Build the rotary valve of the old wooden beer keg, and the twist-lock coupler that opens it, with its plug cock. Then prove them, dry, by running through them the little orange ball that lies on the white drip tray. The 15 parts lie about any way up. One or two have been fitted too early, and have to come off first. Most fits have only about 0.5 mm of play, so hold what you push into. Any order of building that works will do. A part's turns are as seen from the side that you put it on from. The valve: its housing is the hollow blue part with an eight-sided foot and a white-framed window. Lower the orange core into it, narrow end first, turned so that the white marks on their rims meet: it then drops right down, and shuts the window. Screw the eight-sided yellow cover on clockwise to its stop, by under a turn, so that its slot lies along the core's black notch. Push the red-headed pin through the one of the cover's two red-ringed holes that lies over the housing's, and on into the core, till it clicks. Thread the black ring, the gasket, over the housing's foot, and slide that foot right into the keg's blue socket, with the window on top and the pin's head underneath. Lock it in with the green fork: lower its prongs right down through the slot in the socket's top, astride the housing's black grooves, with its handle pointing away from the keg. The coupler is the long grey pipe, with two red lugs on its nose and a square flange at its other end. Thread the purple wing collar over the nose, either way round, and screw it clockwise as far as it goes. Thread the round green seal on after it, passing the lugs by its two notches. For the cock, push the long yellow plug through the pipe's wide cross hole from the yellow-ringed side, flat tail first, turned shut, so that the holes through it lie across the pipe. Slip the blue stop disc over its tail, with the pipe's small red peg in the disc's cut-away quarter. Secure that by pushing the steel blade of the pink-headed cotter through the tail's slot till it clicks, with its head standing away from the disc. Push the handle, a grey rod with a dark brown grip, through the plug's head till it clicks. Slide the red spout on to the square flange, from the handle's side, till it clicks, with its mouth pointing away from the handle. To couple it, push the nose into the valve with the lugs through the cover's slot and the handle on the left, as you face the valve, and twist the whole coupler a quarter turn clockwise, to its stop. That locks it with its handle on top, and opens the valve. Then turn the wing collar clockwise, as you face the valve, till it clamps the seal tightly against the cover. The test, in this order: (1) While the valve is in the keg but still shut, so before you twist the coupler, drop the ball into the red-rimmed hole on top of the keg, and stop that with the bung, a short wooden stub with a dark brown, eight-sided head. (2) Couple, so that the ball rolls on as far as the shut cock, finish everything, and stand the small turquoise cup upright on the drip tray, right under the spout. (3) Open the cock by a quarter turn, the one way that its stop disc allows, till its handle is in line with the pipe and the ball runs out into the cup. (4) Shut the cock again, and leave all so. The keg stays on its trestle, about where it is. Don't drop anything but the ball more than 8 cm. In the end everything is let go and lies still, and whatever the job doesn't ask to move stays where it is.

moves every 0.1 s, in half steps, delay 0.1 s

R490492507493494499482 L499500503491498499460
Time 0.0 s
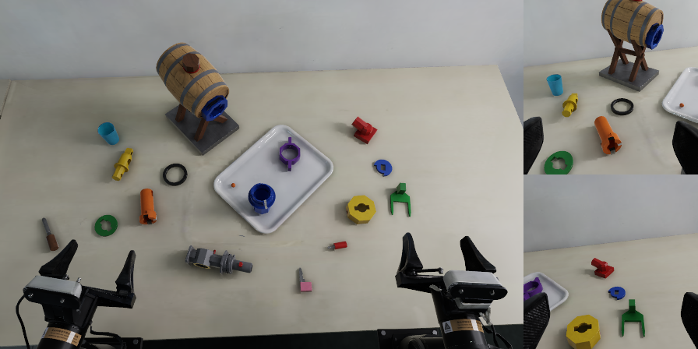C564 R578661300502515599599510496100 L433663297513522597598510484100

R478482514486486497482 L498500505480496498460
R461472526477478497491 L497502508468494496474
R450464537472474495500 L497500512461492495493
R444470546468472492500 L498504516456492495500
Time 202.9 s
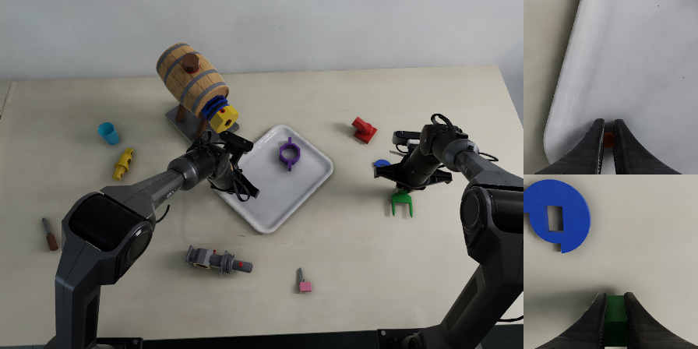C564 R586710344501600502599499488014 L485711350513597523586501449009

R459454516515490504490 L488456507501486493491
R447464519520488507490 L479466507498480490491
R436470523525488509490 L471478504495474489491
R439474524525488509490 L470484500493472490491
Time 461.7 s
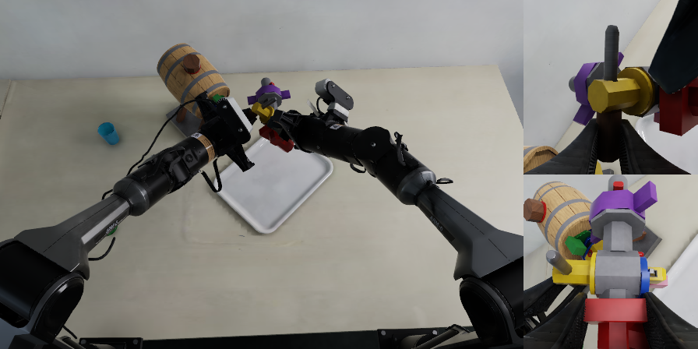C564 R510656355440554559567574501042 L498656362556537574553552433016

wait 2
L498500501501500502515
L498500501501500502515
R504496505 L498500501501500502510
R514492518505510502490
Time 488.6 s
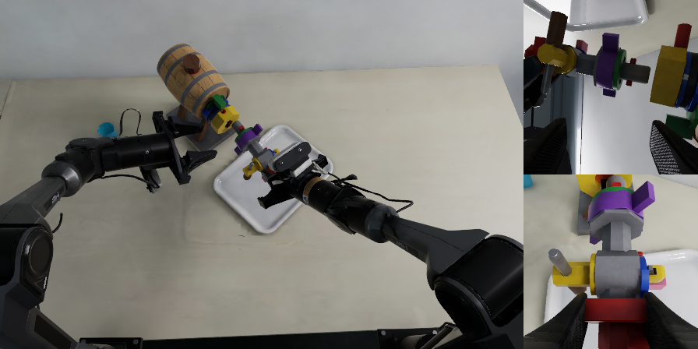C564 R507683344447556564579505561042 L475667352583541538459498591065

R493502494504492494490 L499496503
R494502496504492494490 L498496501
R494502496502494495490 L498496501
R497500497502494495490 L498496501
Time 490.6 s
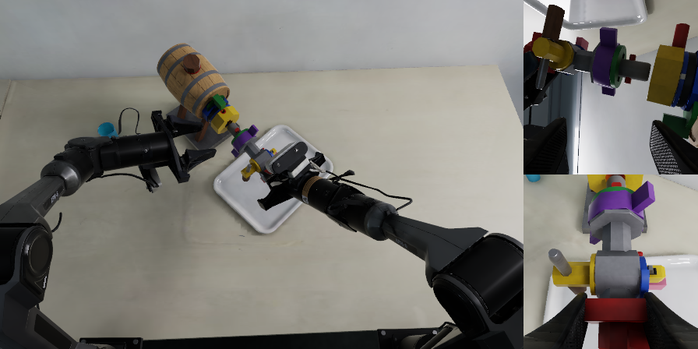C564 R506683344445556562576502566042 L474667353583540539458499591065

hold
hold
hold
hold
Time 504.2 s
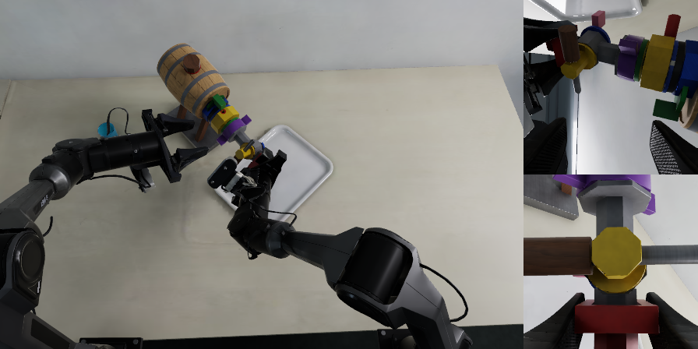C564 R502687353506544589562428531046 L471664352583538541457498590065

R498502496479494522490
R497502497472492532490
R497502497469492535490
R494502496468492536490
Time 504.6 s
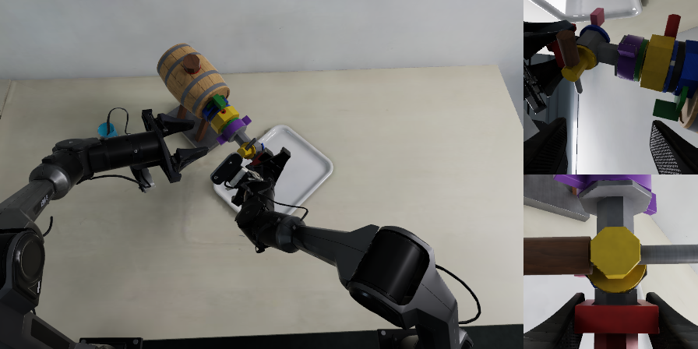C564 R501688353498553585568439540046 L471664352583538541457498590065

R493502494468492536490
R493502494468490536490
R493502494468490538490
R493500494471492534490
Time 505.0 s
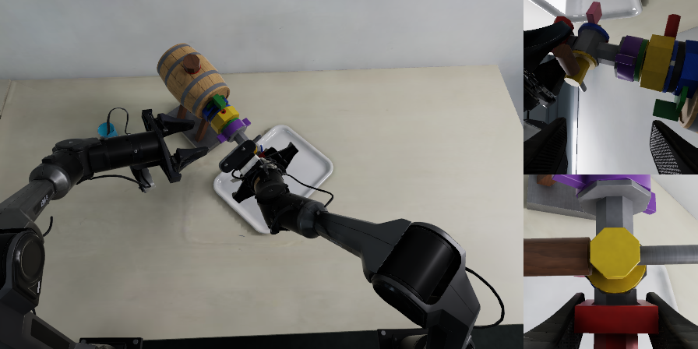C564 R501688352484565574576461552046 L471664352583538541457498590065

R491500493474492531490
R491498495479494527490
R494498496482496523490
R497498497485498520490
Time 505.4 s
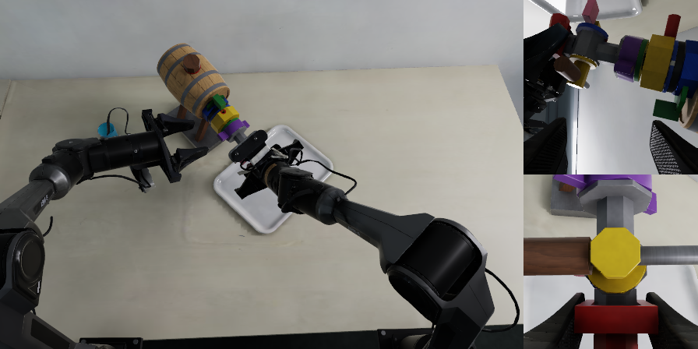C564 R500688352471571564578479559046 L471664352583538541457498590065

R497498497487498516490
R497498497489498516490
R497498499490500513490
R497498499490500513490
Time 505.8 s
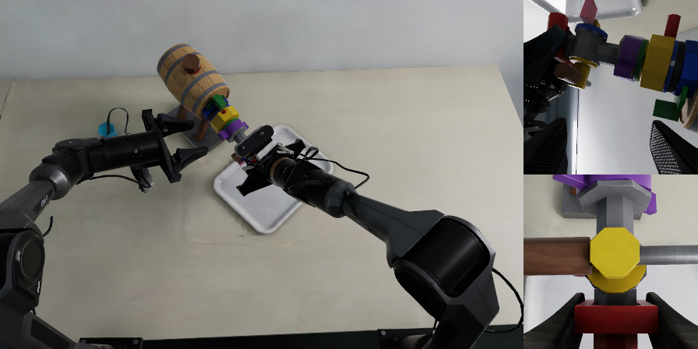C564 R500687351464573558578490562046 L471664352583538541457498590065

R497498499490500513490
R497498499490500513490
R497498499490500513490
R497498499490500513490
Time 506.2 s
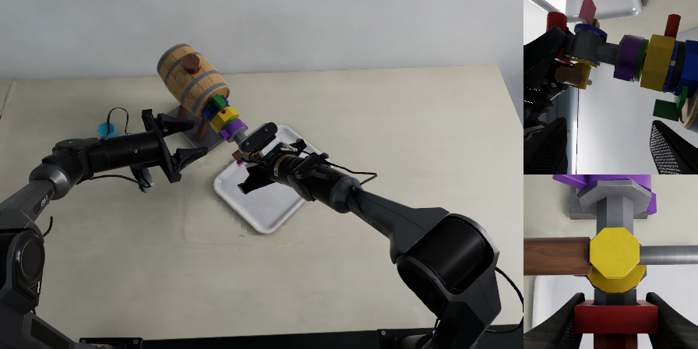C564 R499687351459574554578497563046 L471664352583538541457498590065

R499498498490498511490
R499498498490498511490
R499498498488498514490
R499500498491500510490
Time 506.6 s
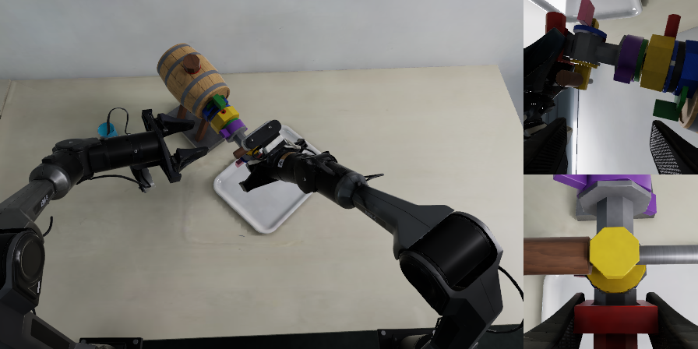C564 R499687351454573550577505564046 L471664352583538541457498590065

R499500498494500507490
R499502498495502504490
hold
hold
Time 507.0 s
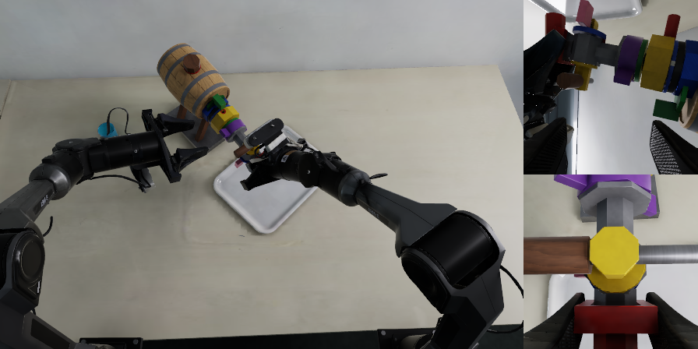C564 R499687351452573548576508564046 L471664352583538541457498590065

hold
R500498500 L505500496505506507460
R500496500 L508500492508510514460
R500492500 L510502489516514526460
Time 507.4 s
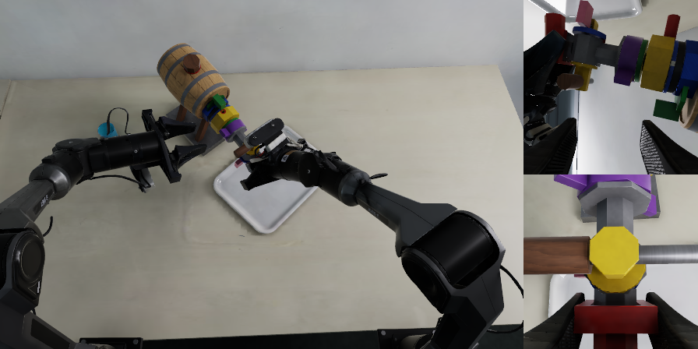C564 R499687351451573548576509564046 L471664352583538540458497591040

R500488500 L514500487523518534470
R501488502 L513502490525520537484
R501490502 L508506492526520539500
R501490502 L505508496526520539500
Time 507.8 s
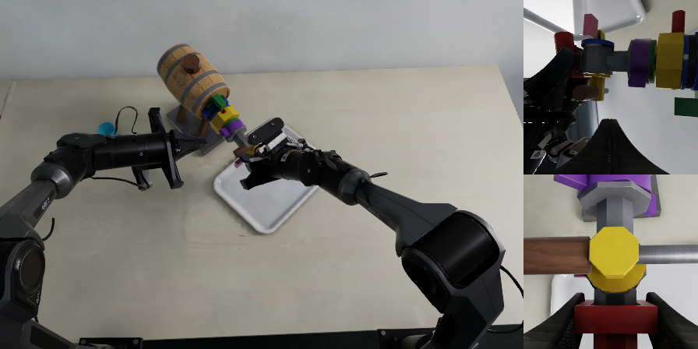C564 R499686351452574547577510563046 L473664349581547536469482593000

R501490502 L504510498528518540500
R501490502 L501510502528518540500
R501490502 L500510504528518540500
R501492502 L497508508528518540500
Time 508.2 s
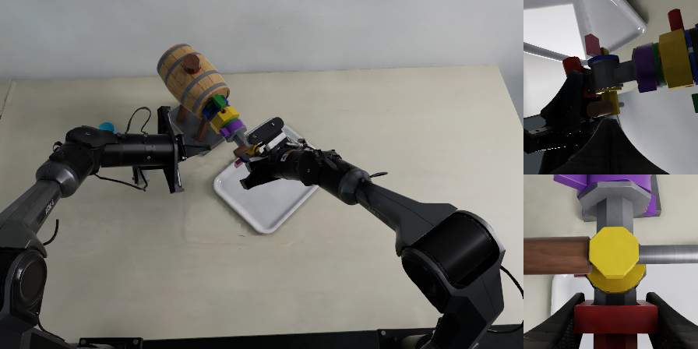C564 R499686351452574547577510563046 L474666347574559533486466593000

R501492502 L496508511530518539500
R501492502 L495508513529518537500
R501494502 L494508516529518537500
R501494502 L493506520529520537500
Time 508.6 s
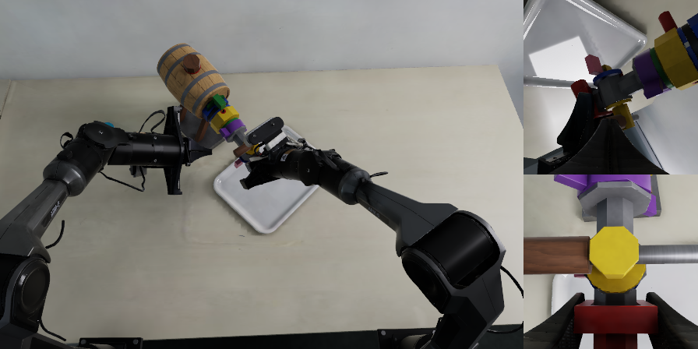C564 R499686351452574547577510563046 L474669347565568533505453588000

R501494502 L492506523532520539500
R501496502 L493504525534520538500
R501496502 L494504527534520538500
R501496502 L496502530533520536500
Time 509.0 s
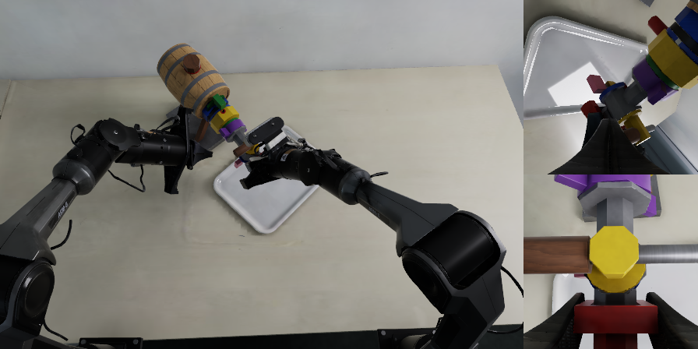C564 R499686351452574547577510563046 L474670348557575534523446581000

L496500532533520536500
L497500534533520536500
L500500535533522536500
L502500536531522532500
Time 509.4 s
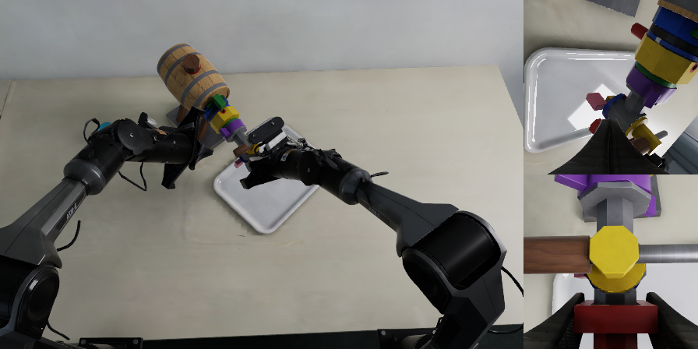C564 R499686351452574547577510563046 L474671351546579540545440566000

L504502535530520529500
L503502532524516525500
L505500531523514523500
L507498532523514523500
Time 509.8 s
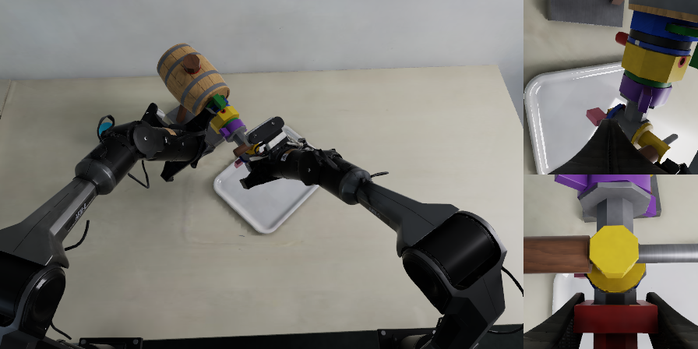C564 R499686351452574547577510563046 L475671353539580545561441553000

L508496534524516520500
L506496528519510514500
L503496523514506507500
L502496519511502504500
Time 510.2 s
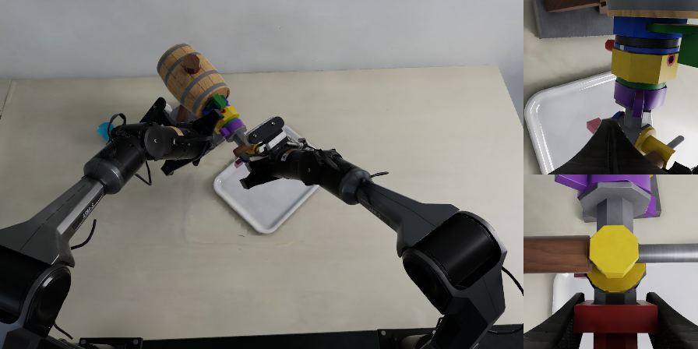C564 R499686351452574547577510563046 L475671356536580548569443544000

L501496517508502503500
L502498514506500504500
L502498514506500504500
L501498513
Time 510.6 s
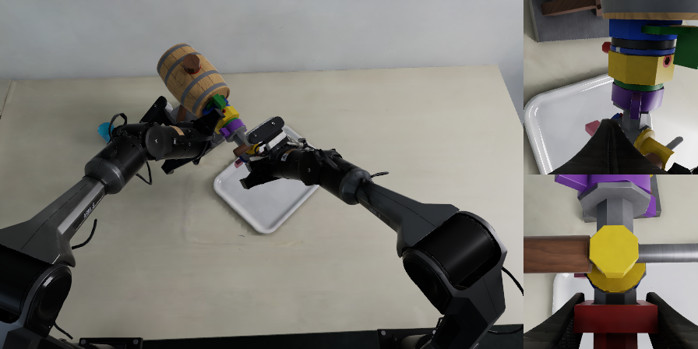C564 R499686351452574547577510563046 L476671356535579549570443542000

L500498511
L501498506
hold
hold
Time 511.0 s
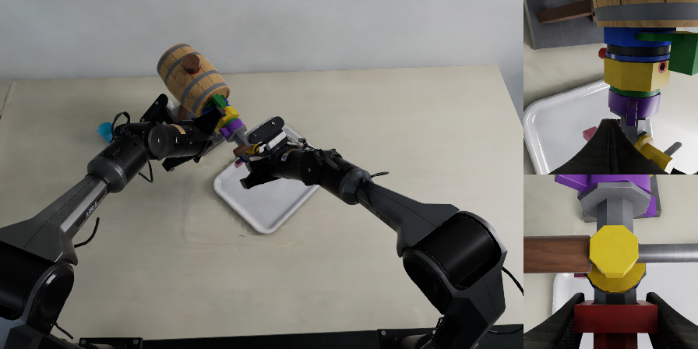C564 R499686351452574547577510563046 L476671358535579551571443541000

hold
hold
L505510507499502498500
L511520515497502497500
L515528520
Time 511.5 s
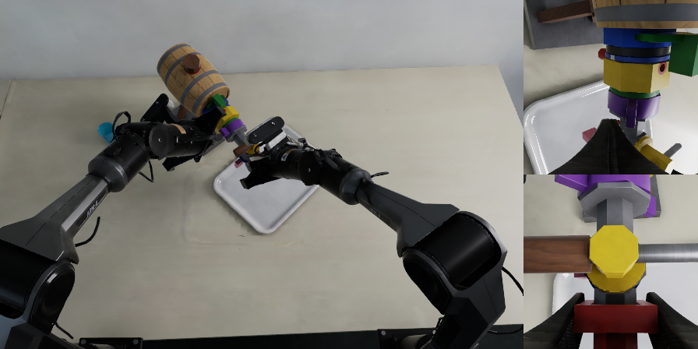C564 R499686351452574547577510563046 L476671358535579551571443541000

L517532523497500497500
L512524519
L511514510
L509502507
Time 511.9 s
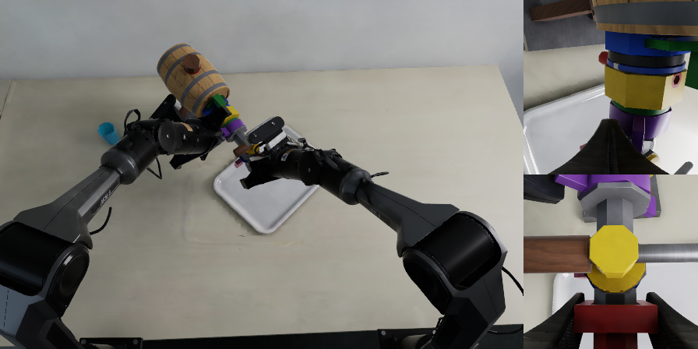C564 R499686351452574547577510563046 L478677362535580549570443542000

L511496504
L511490504
L511486504
L513484505
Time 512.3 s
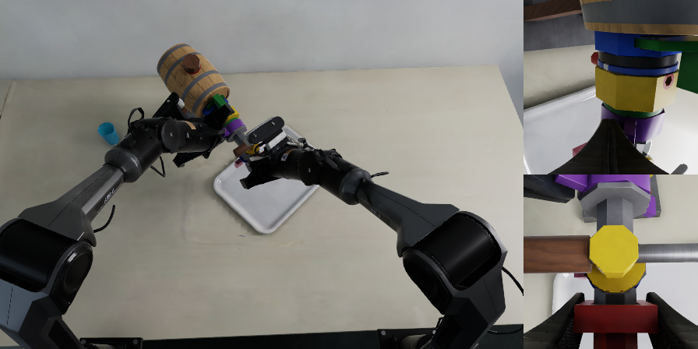C564 R499686351452574547577510563046 L480676363536579549570442542000

L516478506
L519470509
L522466510
L521476508
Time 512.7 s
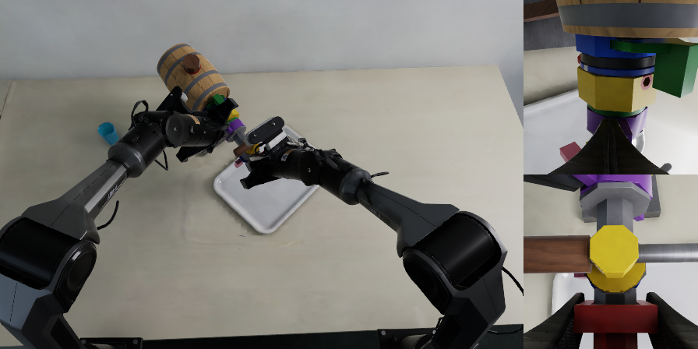C564 R499686351452574547577510563046 L482673365536579550570442542000

L519488509
L522496510
L522500510
L521502513
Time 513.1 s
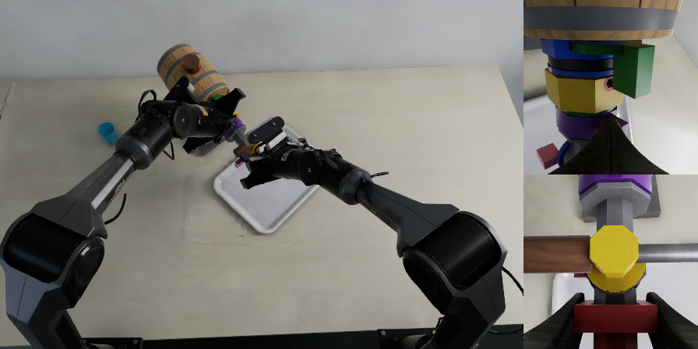C564 R499686351452574547577510563046 L485670367536578551569441541000

L521502513
L519506514
L518510512
L515510509
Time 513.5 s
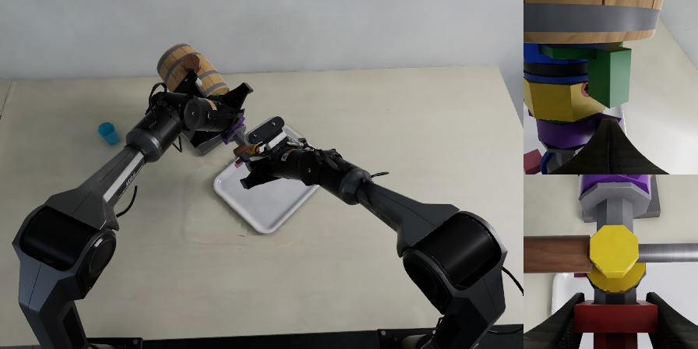C564 R499686351452574547577510563046 L489670371536579550570442542000

L516512511
L516514511
L516516513
L516516513
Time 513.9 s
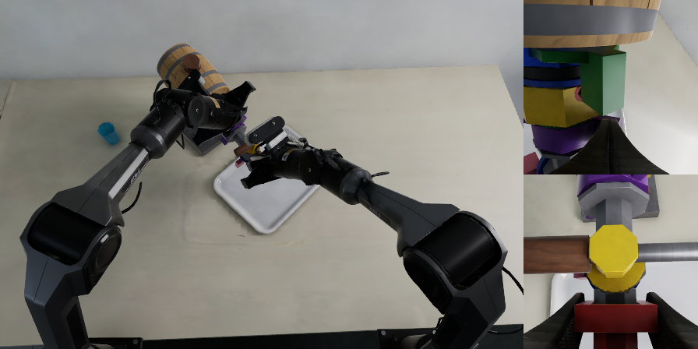C564 R499686351452574547577510563046 L490671372535580549570443543000

L516518513
R497500497 L518520512
L516518513
R497500497 L516518511
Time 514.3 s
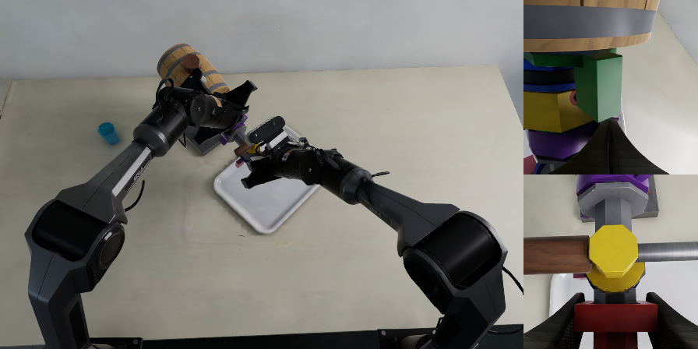C564 R500686351452574547577509563046 L490671372535580548571443543000

R497500497 L516516511
L516516511
L515516509
L515516509
L516516511
L516516511
L515516509
L515516509
L515516509
L515516509
L515516509
R500500500500500500514 L515516509
R500500500500500500513 L515516509
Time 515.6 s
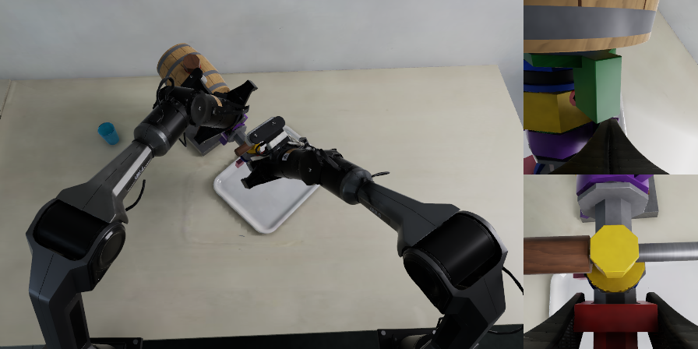C564 R500685351452574548577510563047 L491671373535580548571444543000

R500500500500498500509 L515516509
R499510498500496496500 L512516508
R501514497499494494500 L512516508
R501514497499494494500 L512516508
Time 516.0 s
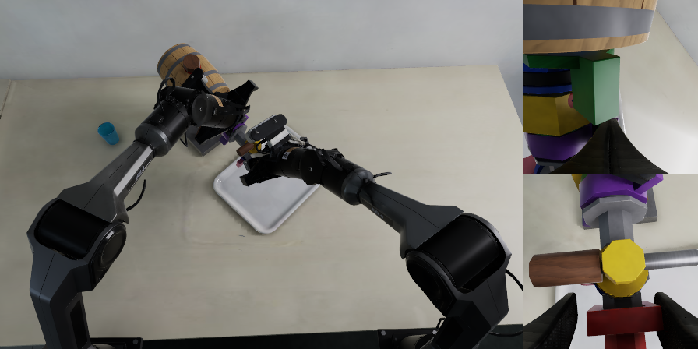C564 R499683351451572549578512561058 L491672373535580548571443543000

R509500492500496496500 L505506502
R514488483 L498498496
R536468472499502498500 L487478484502498499500
R555450465497506499500 L477460471
